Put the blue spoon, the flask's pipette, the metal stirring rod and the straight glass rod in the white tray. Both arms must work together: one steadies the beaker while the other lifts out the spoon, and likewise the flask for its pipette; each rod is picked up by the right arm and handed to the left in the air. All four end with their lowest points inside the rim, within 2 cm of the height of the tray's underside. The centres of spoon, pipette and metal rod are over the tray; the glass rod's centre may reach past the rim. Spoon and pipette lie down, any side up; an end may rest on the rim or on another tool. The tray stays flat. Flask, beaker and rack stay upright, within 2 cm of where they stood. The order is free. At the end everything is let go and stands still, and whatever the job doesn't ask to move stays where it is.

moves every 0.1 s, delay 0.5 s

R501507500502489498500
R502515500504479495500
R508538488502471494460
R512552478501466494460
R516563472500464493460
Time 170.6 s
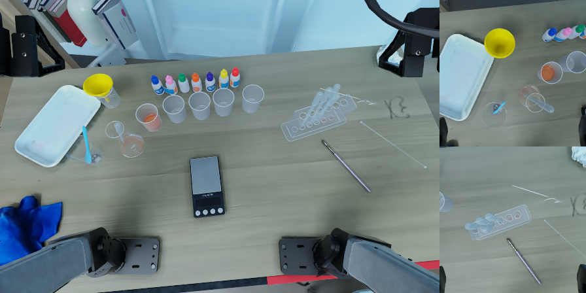C571 R566570306499589546600500502098 L429574305502591542600497501098

R516565473501462493469
R517567476501462493479
R519567477501464493494
R509558484501473497500
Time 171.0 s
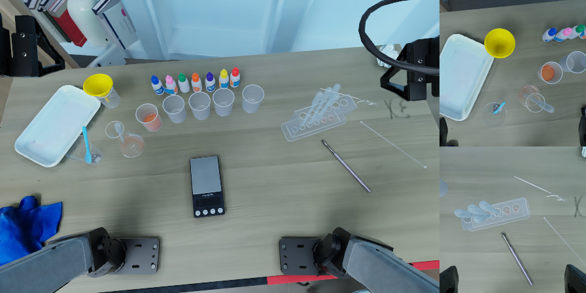C571 R569580302495591542599498516069 L429574305502591542600497501098

R498549490499482502500
R494529499501488503500
R495513502502493503500
R496502504503496502500
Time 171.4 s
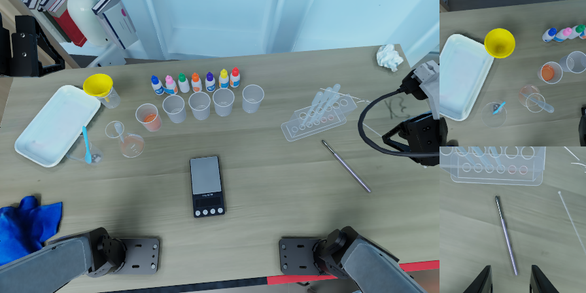C571 R576605289487594532591498542029 L429574305502591542600497501098

R495500503503497502500
R494500501502498503500
R493500500501498503500
R492500500501498504500
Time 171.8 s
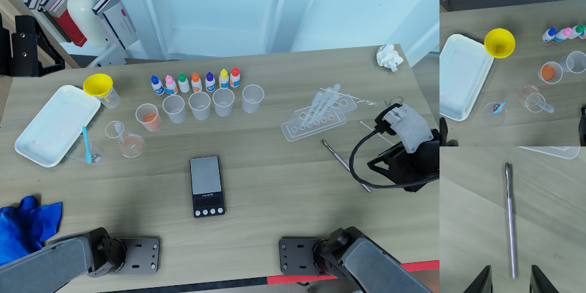C571 R578620284483595525583500556029 L429574305502591542600497501098

R493500499500499503500
R495501498
R496501498
R498500499
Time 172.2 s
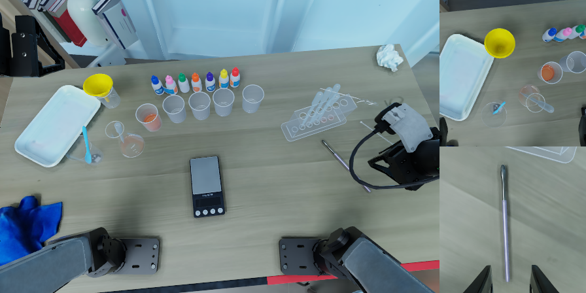C571 R578620285483595527582498558029 L429574305502591542600497501098

hold
hold
R503505509503501498500
R506511519506502496500
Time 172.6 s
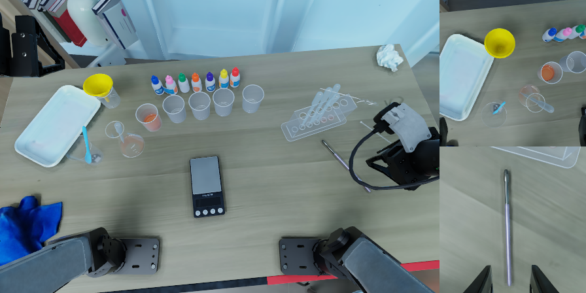C571 R577620285481594528581499558029 L429574305502591542600497501098

R500527525506502496500
R497538529506502496500
R491544523502501499500
R491542519500501500500
R496530517
R499522515502502498500
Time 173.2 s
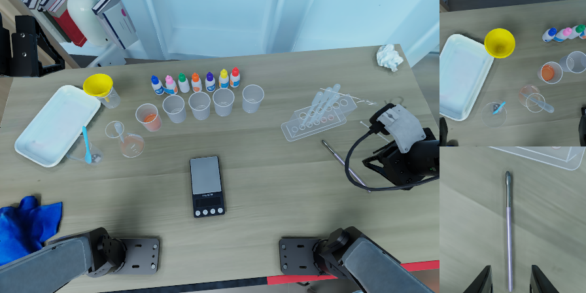C571 R576623287481594529581498559029 L429574305502591542600497501098

R503514511502503497500
R504511508501503498500
R505507505500503498500
R505505504500502498500
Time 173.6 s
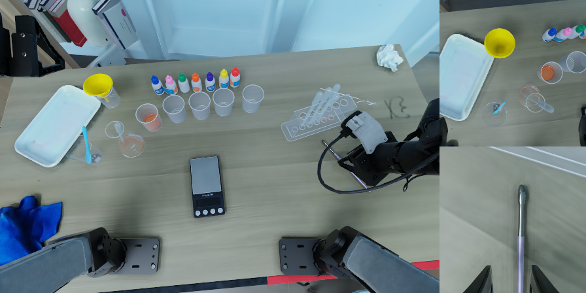C571 R570637290478594526579502562029 L429574305502591542600497501098

R504503504500502498500
R504503503500502498500
R504503503
R504503502
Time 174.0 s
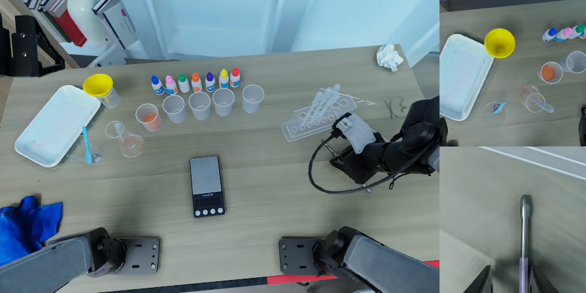C571 R569642292478594526579502561029 L429574305502591542600497501098

R503502502
R503501501
R502501500
R502501500
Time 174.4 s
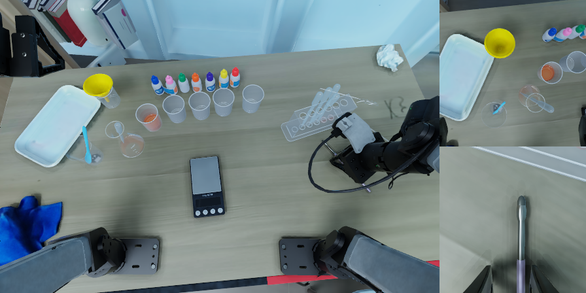C571 R569642292478594527580501561029 L429574305502591542600497501098

hold
hold
hold
hold
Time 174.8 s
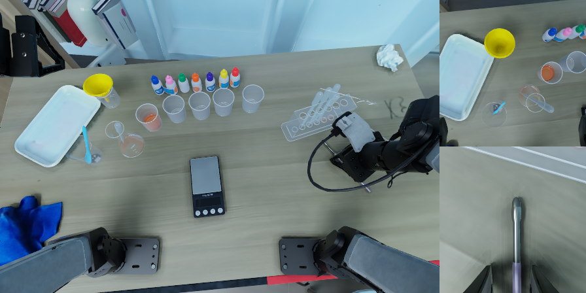C571 R570642293479594527580501560029 L429574305502591542600497501098

R500500500500500500472
R500500500500500500472
R500501498499500500490
R499501496
R495493490497500504500
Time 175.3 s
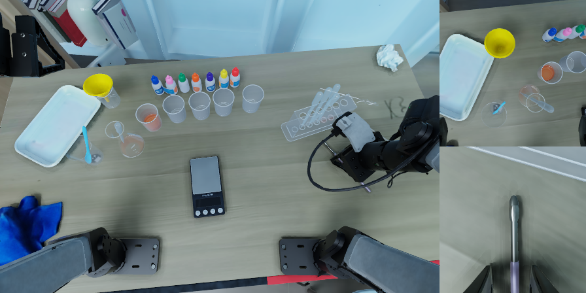C571 R570643293480594527580500559029 L429574305502591542600497501098

R490486484495501507500
R472467486502504517497 L509502497498500496500
R456450491511508525496 L517504494496500491500
R444442495518515531496 L541510489492502481500
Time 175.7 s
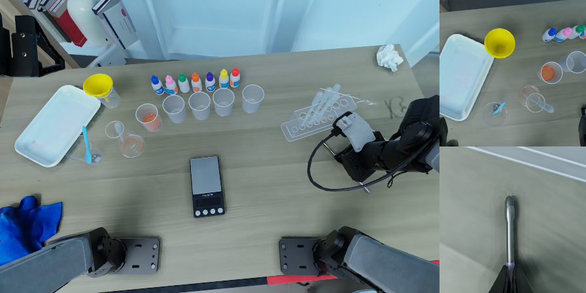C571 R570643293480594527580500559005 L429574305502591542600497501098

R436444492518520535496 L561516485488504472500
R433452497514523537497 L578522482484507465460
R435454509511525536496 L584522480482507462460
R431453523508520536496 L587520480481507460460
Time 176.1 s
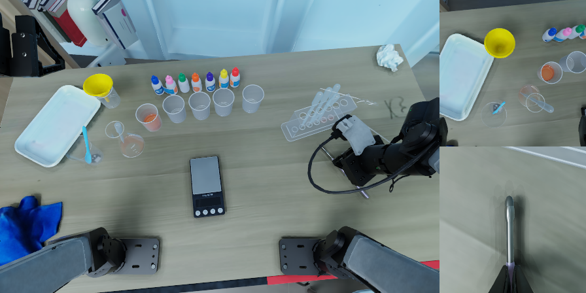C571 R567639290475593526581506558005 L429574305503591542600496501098

R429452532505517535496 L588518481481507459474
R427460534494516533497 L582520483483506463484
R429465535487517529496 L577523485484505468500
R432468537477520524497 L555518487488503478500
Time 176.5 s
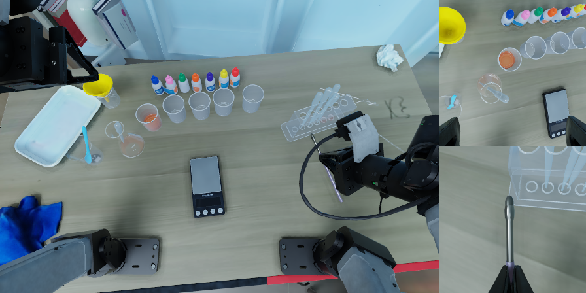C571 R550623287460577549587516546005 L446580301526591531596473497069

R432461540473521520497 L537512489493502486500
R431451546476519518496 L519501496498500491500
R432450546479516516496 L511497498500500494500
R451457539489512512496 L507493499501500495500
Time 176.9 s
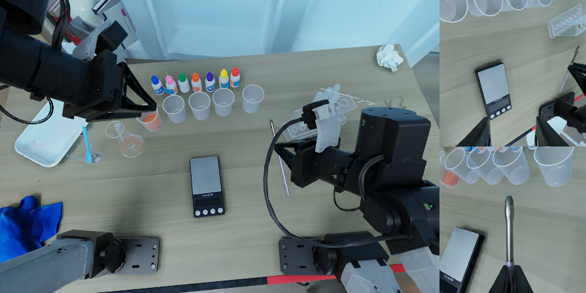C571 R524615290441565549581543540005 L471590294558581507581442499034

R470467529495509508496 L506493498501501496500
R489479516499506505497 L505494496500501496500
R496485510501504503496 L505494496500501497500
R497487507503502503496 L504495496
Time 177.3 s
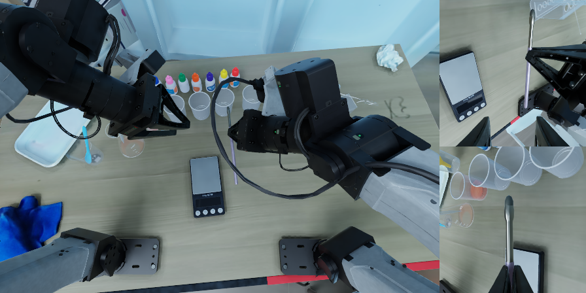C571 R501610298438571532577563511005 L482597291567574498574433503034

R497486507504501502496 L502496498
R497486507504501502497 L501498499
R497486507505500502496
R497487507504500502496
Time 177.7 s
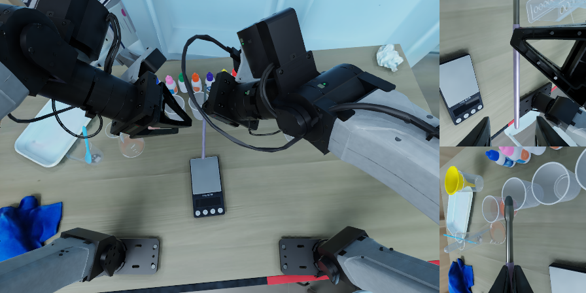C571 R491604305435570530573568499005 L483596291569573499573431503034

R498490505503500502496
R499493504503500501496
R499496502
R500497502
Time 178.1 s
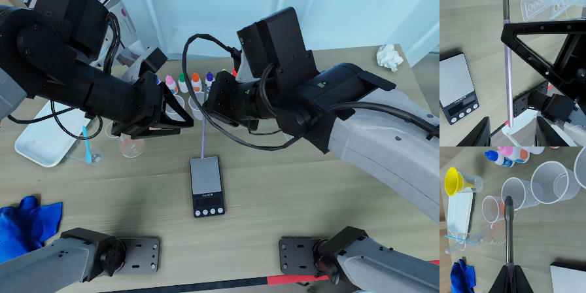C571 R491603306435570530573569497005 L484595291570571499571430502034

R500497502
R499497501
R499498501
R500498501
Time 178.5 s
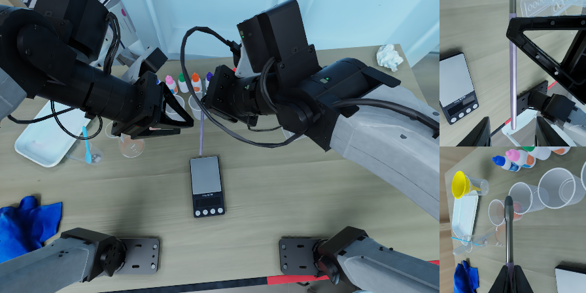C571 R490601307435569532572569498005 L484595291570571499571430502034

hold
hold
hold
L508504507503499499500
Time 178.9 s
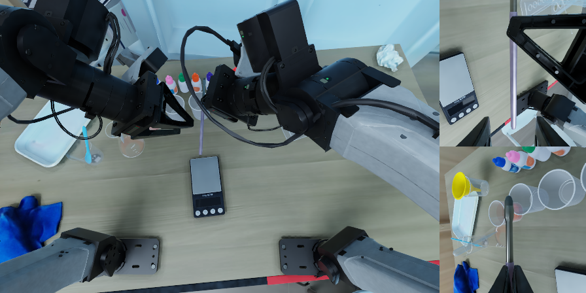C571 R490601307435568532572569499005 L484595291570571499571430503034

L517509514506498498500
L523519508505500499489
L523527500502501500489
L514522500501500501495
L506514503501498501500
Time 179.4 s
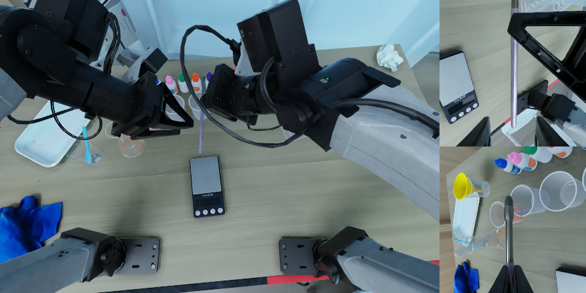C571 R490601307434568533572570499005 L484595290570571499571430503034

L500507507502497501500
L499506506502498501500
L499506504
L498506503
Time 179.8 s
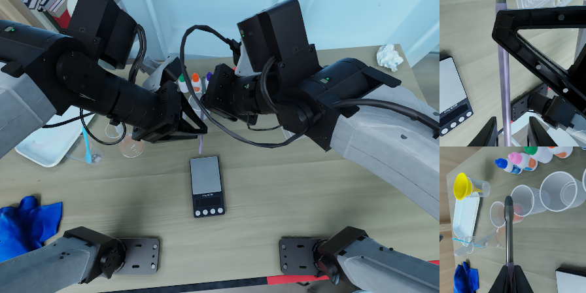C571 R490601307434568533572570500005 L491600289571570496570429501024

L499506503
L499506502
L499506502501499502476
L500504502501500501476
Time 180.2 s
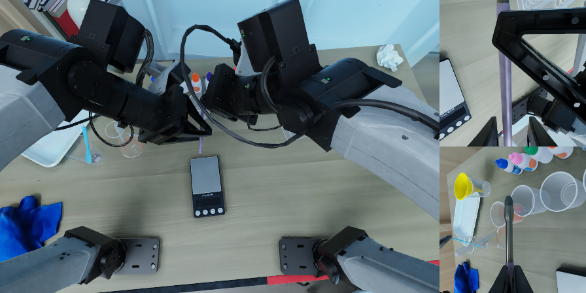C571 R490600307434568533572570500005 L492601290571570497570429501024

L500502501501500501492
L499503501501499501495
L498503501500499501495
L498502501500499501495
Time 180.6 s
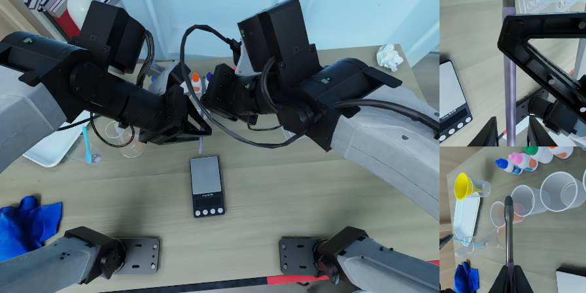C571 R490600307434568533572570500005 L492602290571571498571429501016

R506502493496499499525 L486506497503504507495
R512503487494498497525 L474509494507509512495
R527495479499491494517 L451504498516513518495
R540487475505484491500 L433494504523515521495
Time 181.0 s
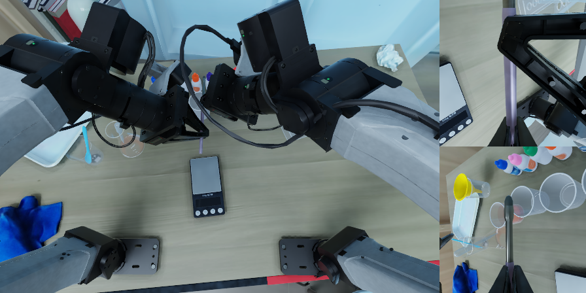C571 R490600307435568533572569500005 L492603291571570499570429500005

R558485478512479487500 L421484509525516524495
R568487480516475484500 L418478508524518525495
R575495482517474481500 L417480508518518526495
R576500481516472480500 L416483508513517527495
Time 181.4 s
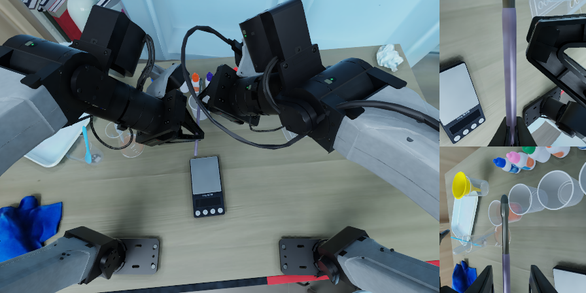C571 R492600306435569532573568500028 L488605290565576499576435496005

R575503481514471479500 L418492509507516525495
R574504483512471478500 L420501511503515523495
R573510484508472477500 L421517508497513520495
R573516486504473477500 L423526507494512517495
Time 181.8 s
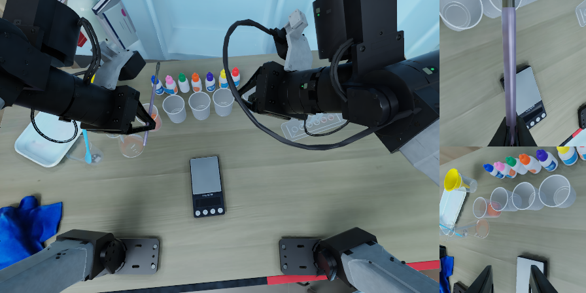C571 R512593305440571537579558518028 L463602295546588514588458477005

R574522485499474478500 L423533506493511516495
R576525486496475477500 L422534509493511515495
R576529485491476478500 L423534509494510514495
R575533484487476478500 L424533510493509513495
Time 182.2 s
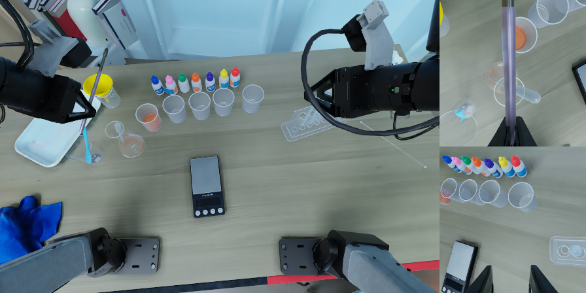C571 R541592306452577542586532539028 L436601300523596518593483468005

R574536484484477479500 L441527509495507509495
R574539484481477479500 L457521509496505505495
R563539492483482484500 L477509506499504502495
R552539499486486488500 L488501505500503500495
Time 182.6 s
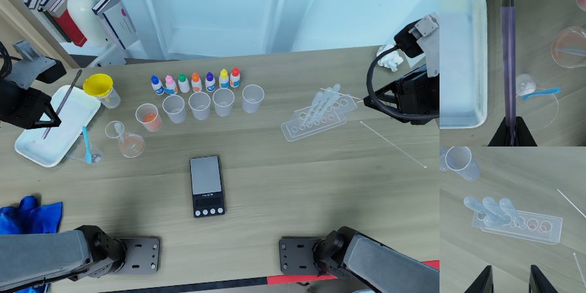C571 R569597306466586539584509554028 L411613300509599506593493465005

R527532496489491495500 L495497503
R509525490491494501500 L497496503
R498515488493497503500 L498498502
R494512487493498505500 L499498501
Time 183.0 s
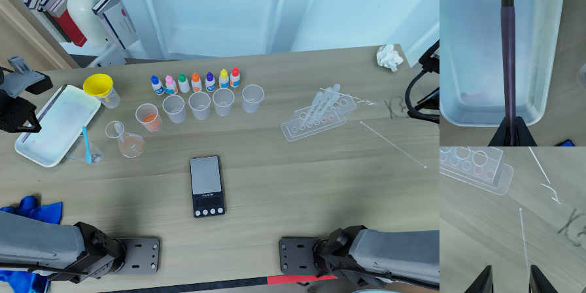C571 R595607306483596524574496567028 L394624301500600498592499461005

R492512488493499506500
R491512487493500507500 L502500498500501497495
R491512488493500507500 L503500499
R491512488493500507500 L503500500
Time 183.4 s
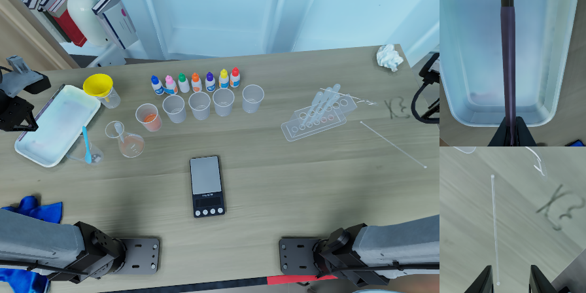C571 R606614308492598517567492574028 L392624302499600498592501460005

R491511489494500506500 L502500500
R492509490495500505500
R493504493496500504500
R496501497
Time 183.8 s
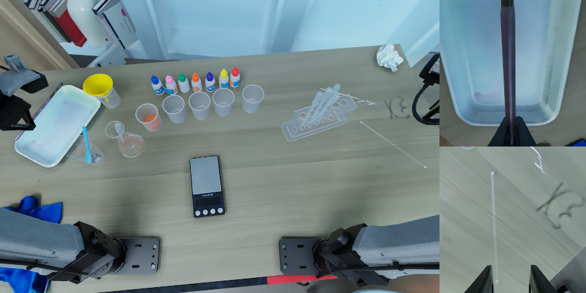C571 R607614308492598517566492575028 L391624302499600498591500459005

R498500499
hold
R501497502
R501498502
